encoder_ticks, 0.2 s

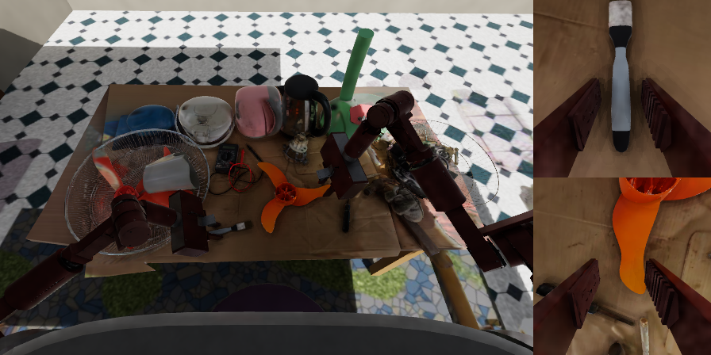R joints 148 -71 -128 -82 55 108 -63, 485 -173 83, -2 20 -98, 98 20 2, 38. L joints 69 67 -42 -109 -39 74 23, 370 155 17, 13 -48 -87, -97 -26 0, 33. Base. Head 0 58. Camera 103 1 754, 53 0 -85, 0 -100 0
3728,1239,594,1117,2676,3280,1336,38,2828,2813,1575,806,1604,2886,2310,33,0,0,2048,2048,2707

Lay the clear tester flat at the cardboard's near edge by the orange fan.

3764,1264,565,1166,2663,3280,1260,37,2828,2813,1575,806,1604,2886,2310,32,0,0,2048,2048,2706
